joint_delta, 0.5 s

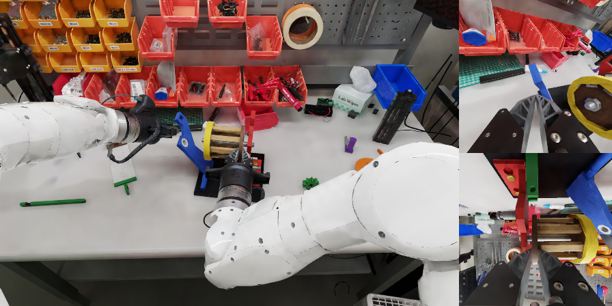R joints 32 -98 -45 -106 -46 51 77, 554 59 165, 98 -1 -18, 1 100 2, 9. L joints -47 -62 92 -79 -150 7 -34, 634 250 132, 64 -45 -63, -35 -89 29, 0. Camera 85 38 672, 67 7 -74, 10 -99 0

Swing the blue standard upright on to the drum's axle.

R500501499499500501501491
